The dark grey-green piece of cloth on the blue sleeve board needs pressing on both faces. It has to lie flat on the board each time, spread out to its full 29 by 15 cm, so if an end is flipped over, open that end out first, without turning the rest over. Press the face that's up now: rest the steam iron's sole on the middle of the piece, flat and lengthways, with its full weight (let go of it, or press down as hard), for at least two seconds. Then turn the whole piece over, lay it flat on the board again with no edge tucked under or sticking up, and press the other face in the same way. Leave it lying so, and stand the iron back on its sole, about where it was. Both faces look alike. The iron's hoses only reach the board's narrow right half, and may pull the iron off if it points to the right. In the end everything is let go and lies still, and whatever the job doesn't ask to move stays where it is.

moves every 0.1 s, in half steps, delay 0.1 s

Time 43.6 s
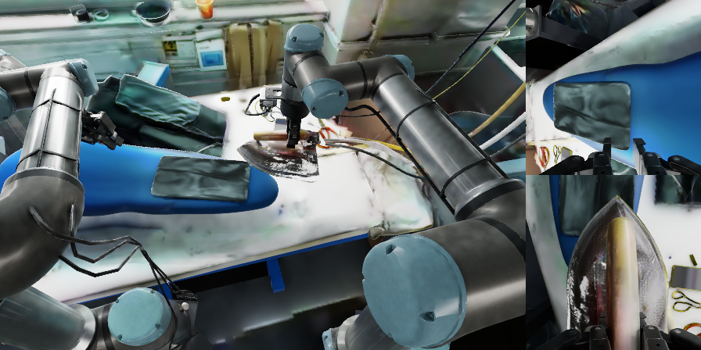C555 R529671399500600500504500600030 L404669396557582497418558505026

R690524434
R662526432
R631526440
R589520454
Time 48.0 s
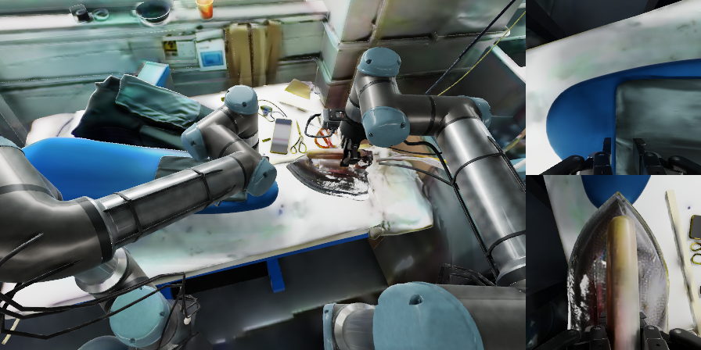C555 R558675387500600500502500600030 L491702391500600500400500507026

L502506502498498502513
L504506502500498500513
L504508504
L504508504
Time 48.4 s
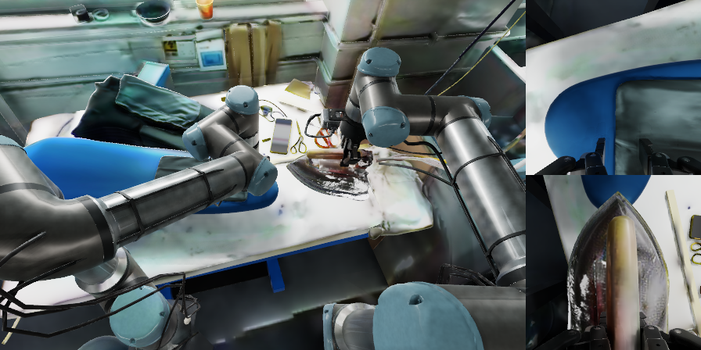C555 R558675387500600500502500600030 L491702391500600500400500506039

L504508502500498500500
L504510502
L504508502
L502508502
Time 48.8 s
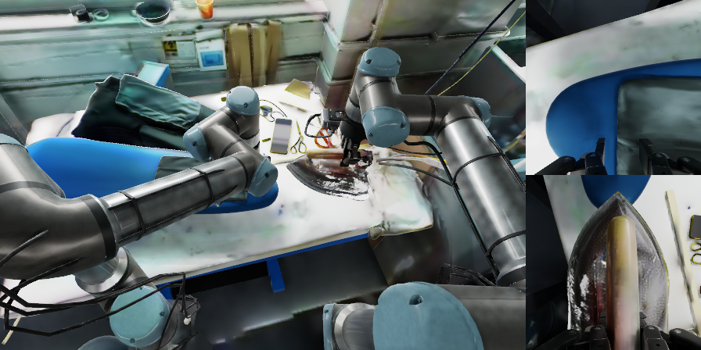C555 R558675387500600500502500600030 L492703391500600500400500505039

L502508500
L502508500
L500510500
L500510500
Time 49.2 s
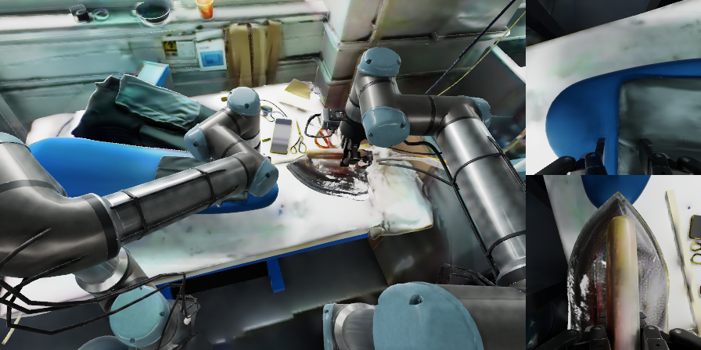C555 R558675387500600500502500600030 L492704391500600500400500505039

L500510500
L500510500
L500510500
L500510500
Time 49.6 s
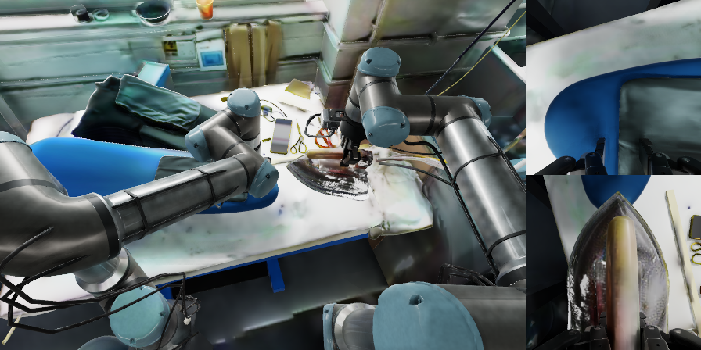C555 R558675387500600500502500600030 L492705391500600500400500505039

L500510500
L500510500
L500510500
L500500500
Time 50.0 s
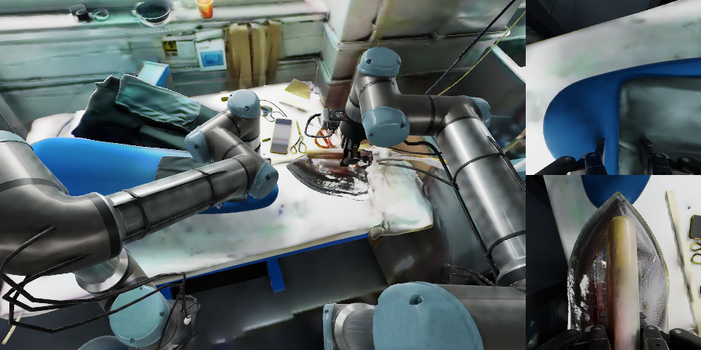C555 R558675387500600500502500600030 L492706391500600500400500505039

L500500500
L500498500
L500496500
L500496500
L500492500
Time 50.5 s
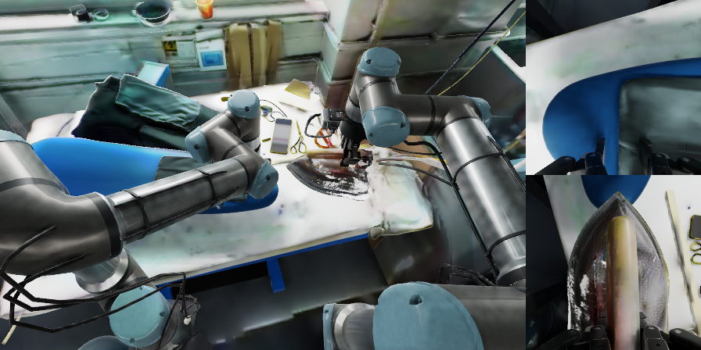C555 R558675387500600500502500600030 L492706391500600500400500505039

L500490500
L500490500
L500492500
L502494502
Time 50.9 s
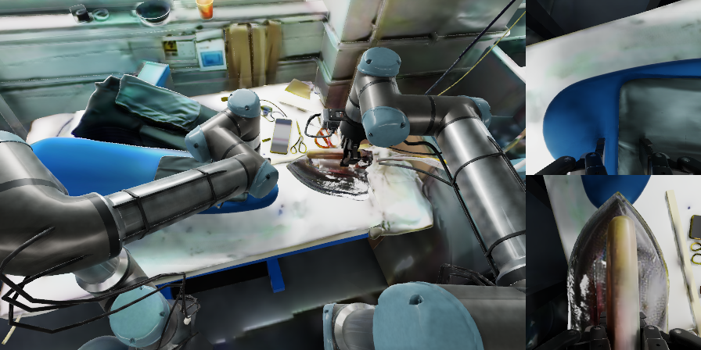C555 R558675387500600500502500600030 L492705391499600500400499505039

L502496502
hold
hold
hold
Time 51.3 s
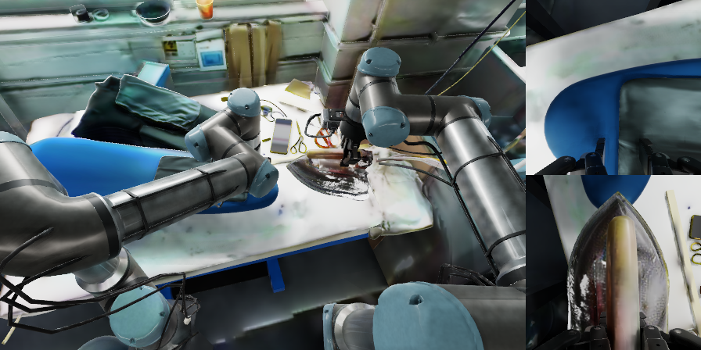C555 R558675387500600500502500600030 L492704391500600500400500505039

hold
L500502500500500500461
L500502500500500500461
L500502500500500500461
hold
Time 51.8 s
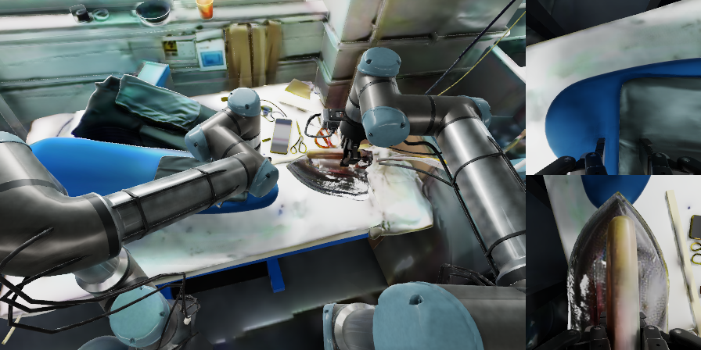C555 R558675387500600500502500600030 L492704392500600500400500505025

L498502498500500500475
L498502498500500500490
L498502498500500500491
L498500498500500500491
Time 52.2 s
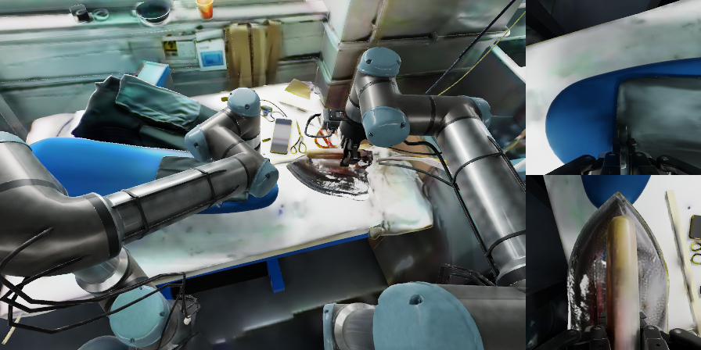C555 R558675387500600500502500600030 L492704391500600500400500505009

hold
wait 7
L502462502
L502422502500504500491
L498384502500504496491
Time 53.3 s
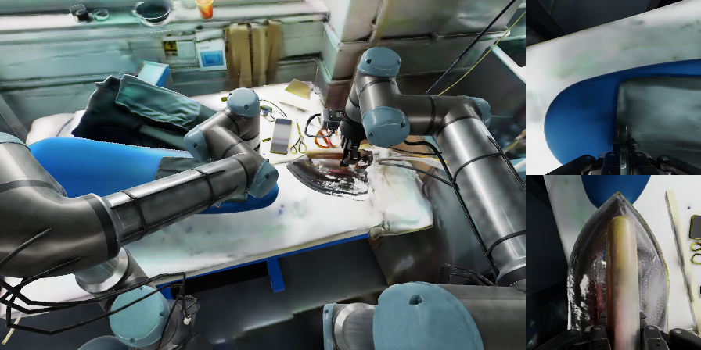C555 R558675387500600500502500600030 L492703391500600500400500505009

L492358500500506492491
L482344497499504482491
L474338498498502474491
L468334496498502468491
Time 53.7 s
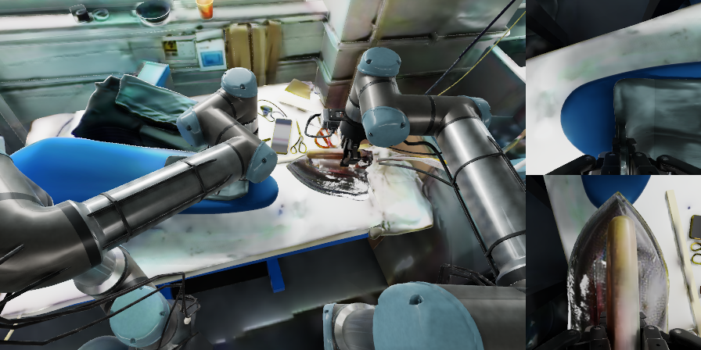C555 R558675387500600500502500600030 L491686391504600499400504507009

L464332496498500464491
L466342496498500464491
L470350496498500466491
L480372497498500472491
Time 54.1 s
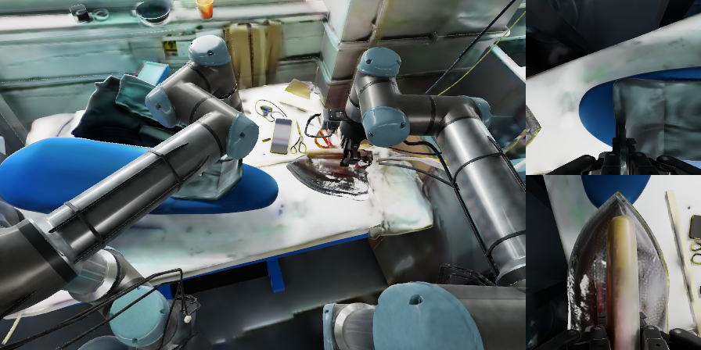C555 R558675387500600500502500600030 L487666391518598498402518507009

L490390499499500476491
L498406498499500480491
L502414500499500482491
L506424500499500484491
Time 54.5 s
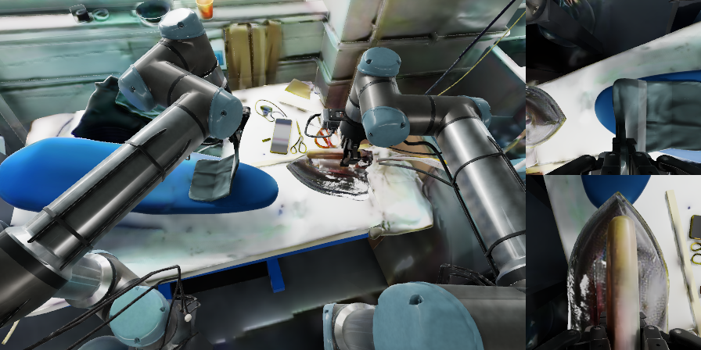C555 R558675387500600500502500600030 L486654390528596497404528507009

L508430500499500486491
L510442499499500488491
L510454499502500492491
L510462501502500494491
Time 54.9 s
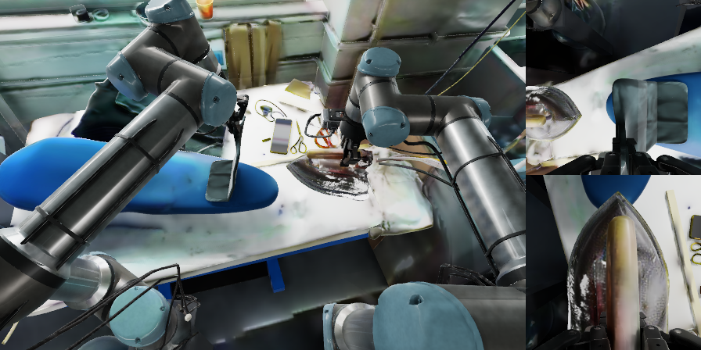C555 R558675387500600500502500600030 L487646390533594497406533507009

L512468501
L512470501
L514472499
L514474499
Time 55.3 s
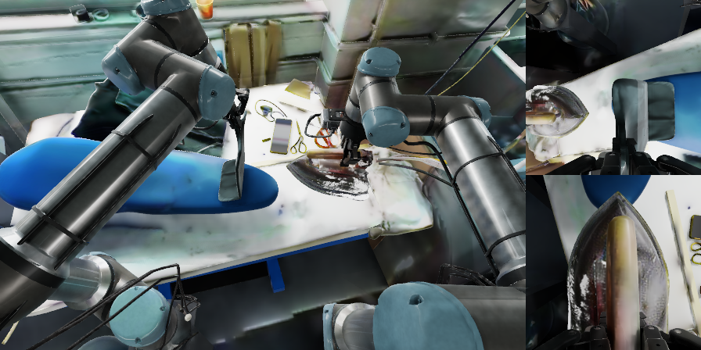C555 R558675387500600500502500600030 L488642390534594498406535507009

L516476499500500498491
L514476499
L516476499
L516476501
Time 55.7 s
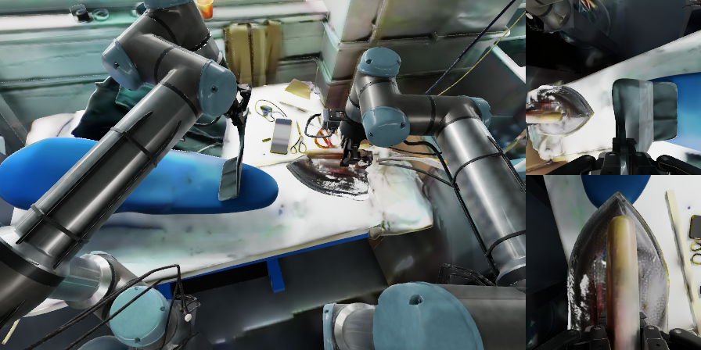C555 R558675387500600500502500600030 L489639390535594498407535507009

L516476501500500498491
L516476501
L514476499
L514476499500500496491
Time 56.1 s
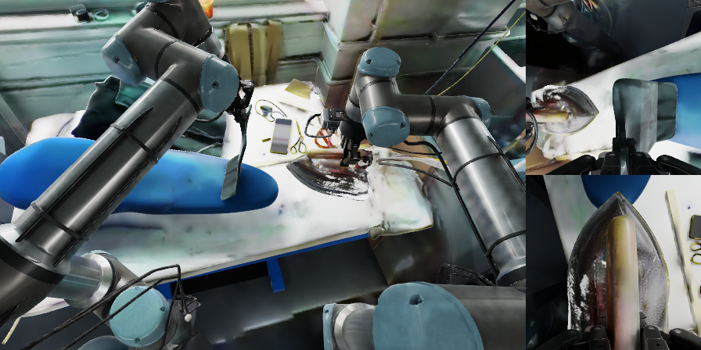C555 R558675387500600500502500600030 L491636390536593498407536507009

L514476499
L516476499
L516476499
L512482501
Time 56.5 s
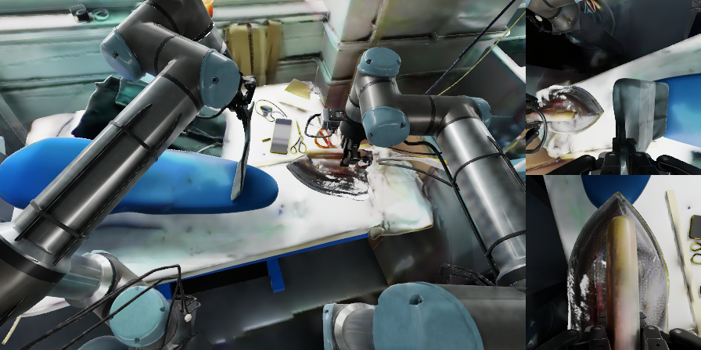C555 R558675387500600500502500600030 L493634390537593498407537507009

L510488501
L506492502
L504496502
hold
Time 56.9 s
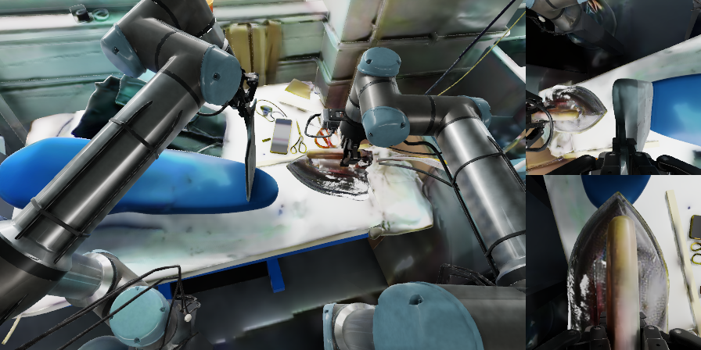C555 R558675387500600500502500600030 L493632390537593498407537507009

hold
hold
L490502501500500498491
L478504501
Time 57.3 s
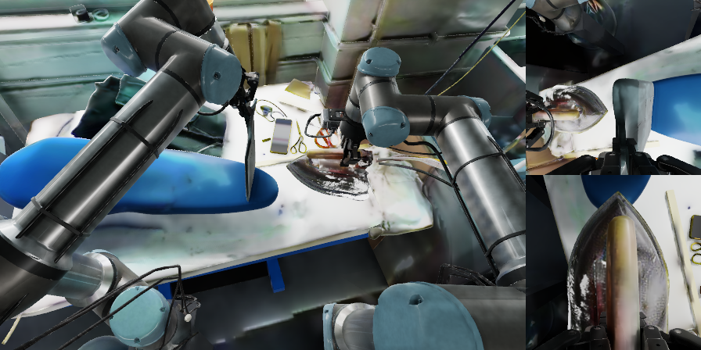C555 R558675387500600500502500600030 L494632390537593497407537507009

L466504502500500496491
L456506503500500494491
L450506503500500494491
L448508503500500494491
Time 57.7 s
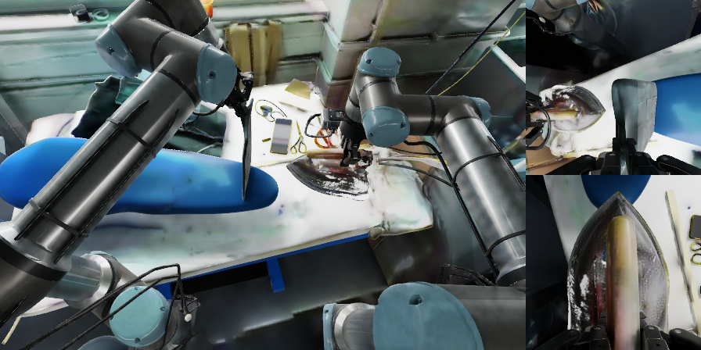C555 R558675387500600500502500600030 L490632390539592497408539507009

L448508503500500494491
L456508503
L456508501498500496491
L454508501498500494491
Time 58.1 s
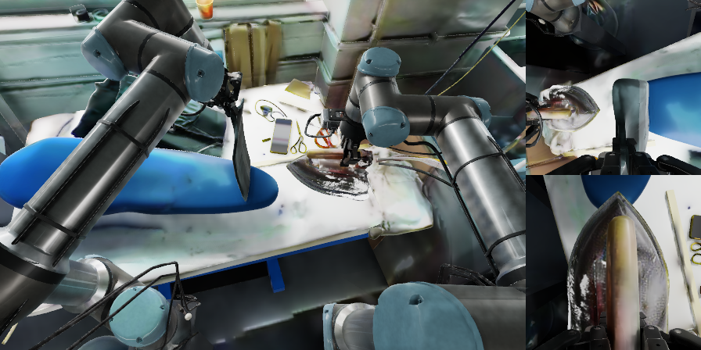C555 R558675387500600500502500600030 L485633391541591497409541507009

L452508501
L450508501500500494491
L448508503
L448508503500500494491
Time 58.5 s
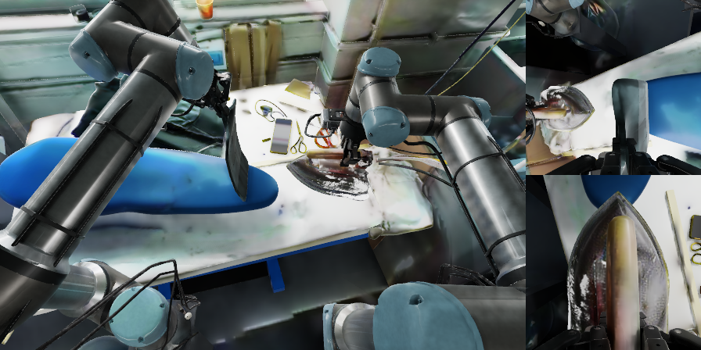C555 R558675387500600500502500600030 L479634391543590496410543507009

L448508503
L456508501
L456508501500500494491
L456508501
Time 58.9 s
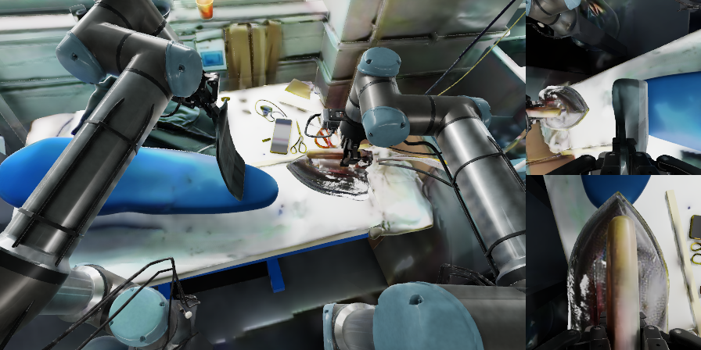C555 R558675387500600500502500600030 L474635392545589496411545507009

L452508501500498494491
L450508501500498494491
L448508501500498494491
L448508501
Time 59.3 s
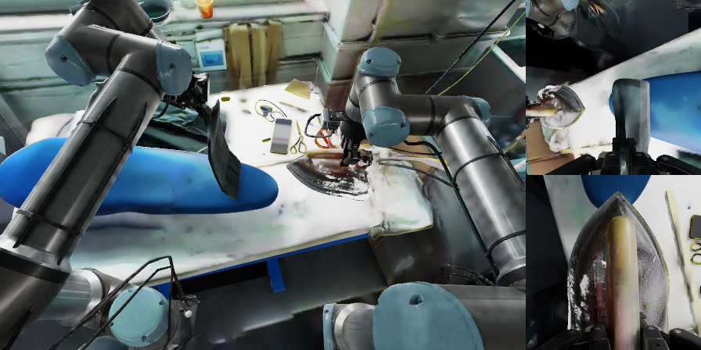C555 R558675387500600500502500600030 L468635392547588496412547507009

L448508501500500494491
L456508503
L456510503500500494491
L458514503498500494491
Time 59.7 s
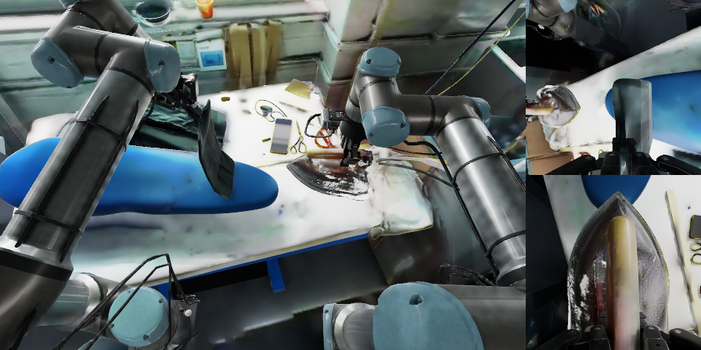C555 R558675387500600500502500600030 L463636392549587496413549507009

L456516503498500492491
L454518503498500492491
L452520503500500492491
L452520501500500492491
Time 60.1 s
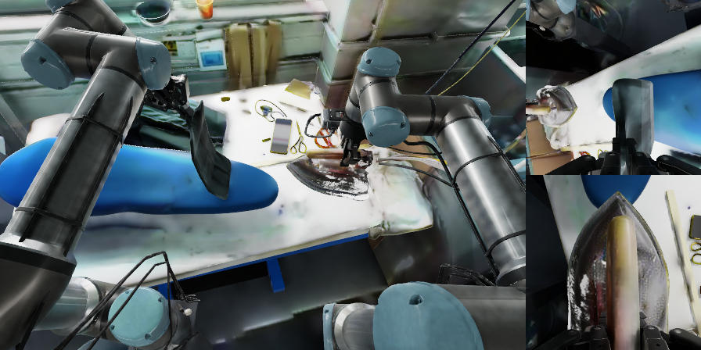C555 R558675387500600500502500600030 L458637393552586496415552506009

L450520501500500492491
L458516501500500492491
L460520500500500492491
L462522502499500490491
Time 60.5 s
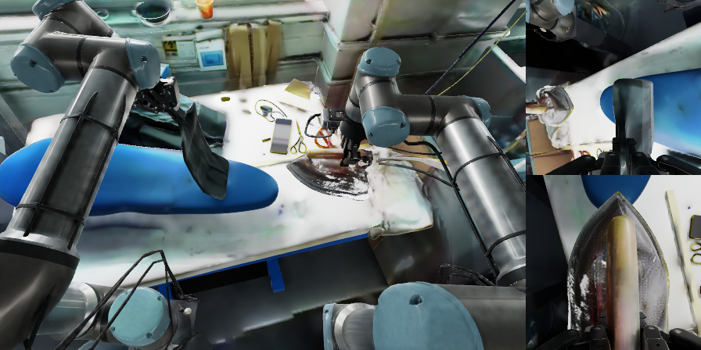C555 R558675387500600500502500600030 L452639393554584496416555507009

L460526502497500490491
L458528503497500488491
L458530501497500488491
L458530501499500488491
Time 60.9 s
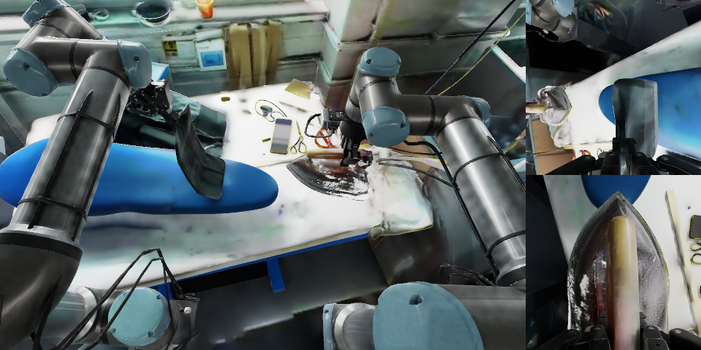C555 R558675387500600500502500600030 L448642394558581495419558506009

L458530501499500488491
L464526500499498490491
L464528500499498490491
L466530500499498490491
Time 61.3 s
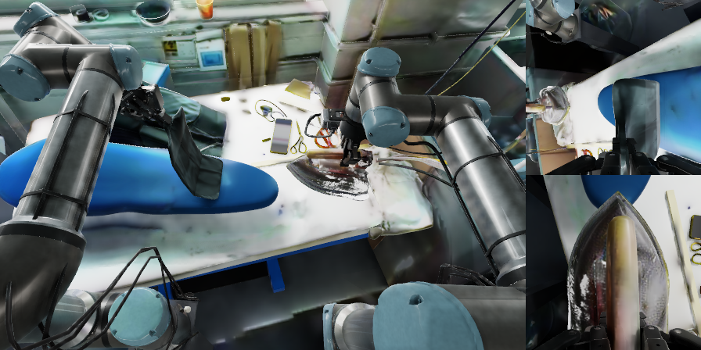C555 R558675387500600500502500600030 L443645394562578495422562506009

L464534500499500490491
L464536502497500490491
L464536502497500490491
L464536502497500490491
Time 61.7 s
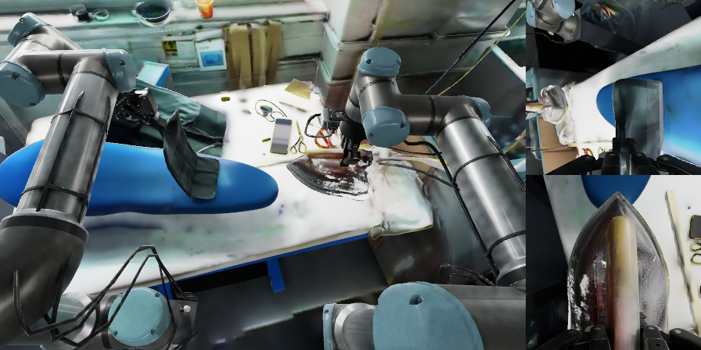C555 R558675387500600500502500600030 L439649394565576495424565506009

L464536500499500490491
L468532500499500490491
L468534500499500490491
L470534500499500490491
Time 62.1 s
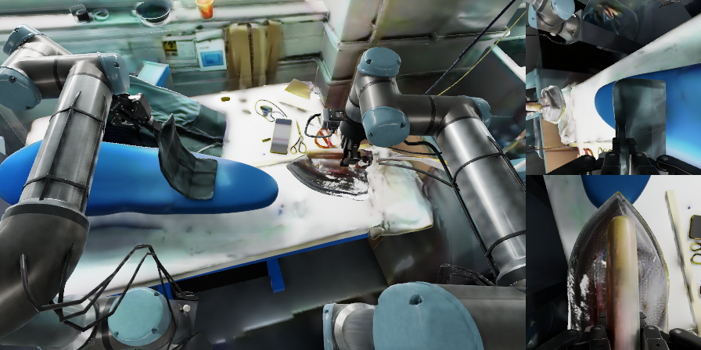C555 R558675387500600500502500600030 L435652395568573494427568506009

L468536500499500490491
L468538500499500490491
L466540500497500490491
L466540500497500490491
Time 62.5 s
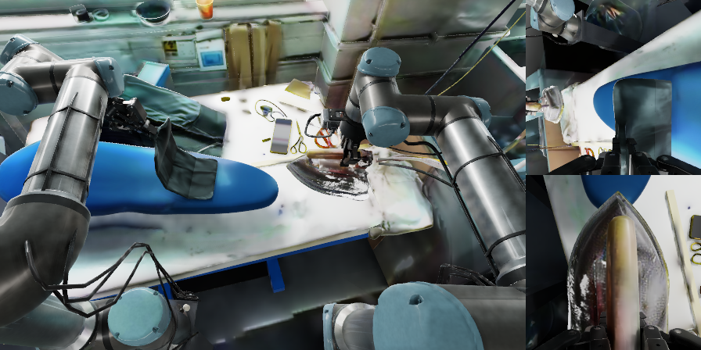C555 R558675387500600500502500600030 L432656395571570494430571506009

L466540500497500490491
L472534500499498490491
L472534500499498490491
L472536500500498492491
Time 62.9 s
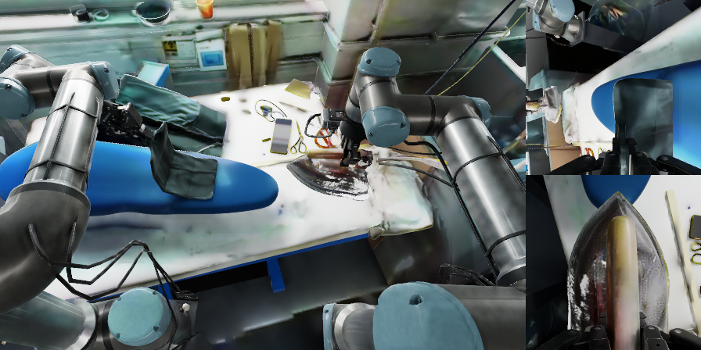C555 R558675387500600500502500600030 L428661395574567494433574505009

L472538500500500492491
L470540500500500492491
L470542500500500492491
L468542500500500492491
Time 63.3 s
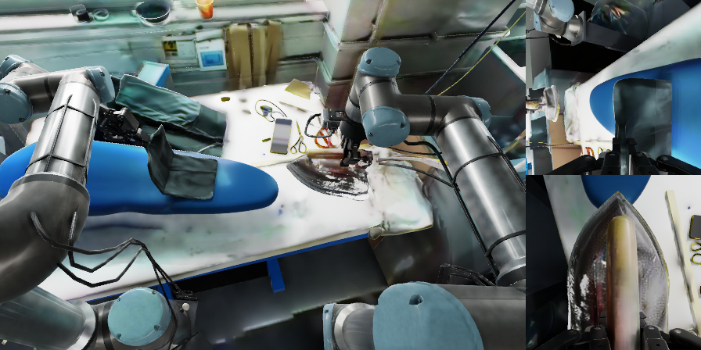C555 R558675387500600500502500600030 L425665395576565494435576505009

L468542500498500492491
L472536498498500492491
L472536498498500494491
L472536500500500494491
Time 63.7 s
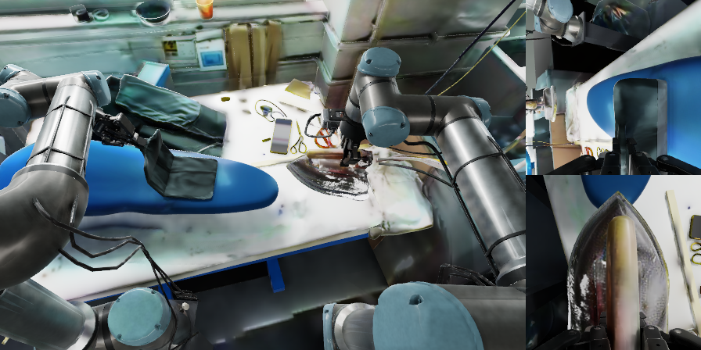C555 R558675387500600500502500600030 L421669396578562493438578505009

L472538500500500494491
L470538500500500492491
L470540500500500492491
L470542500500500492491
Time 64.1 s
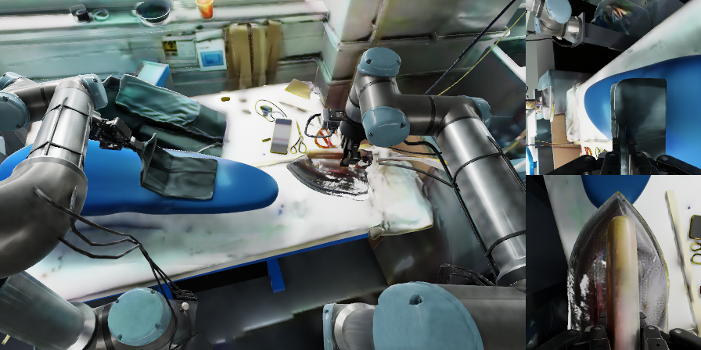C555 R558675387500600500502500600030 L418674396580560493440580505009

L470542500500500492491
L474534500500498494491
L470532500500498494491
L466528500500498494491
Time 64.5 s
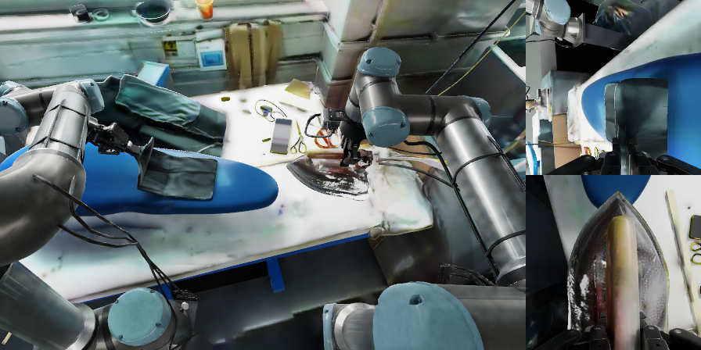C555 R558675387500600500502500600030 L415678396581558493442581505009

L462528500500500494491
L460526502500500494491
L458526503500500494491
L458526501500500494491
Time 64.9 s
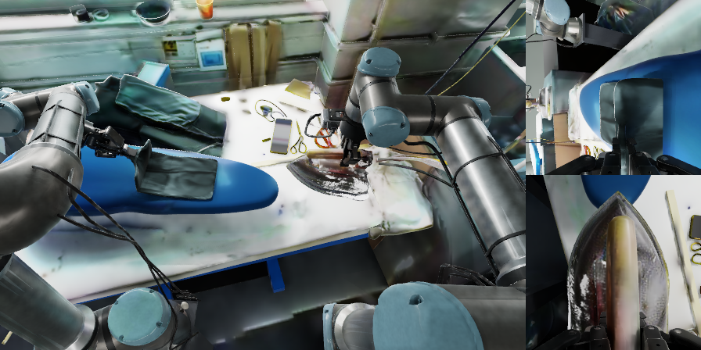C555 R558675387500600500502500600030 L411681396583556493445583504009

L456528501500500494491
L456528501500500494491
L456528501500500494491
L458528501500500494491
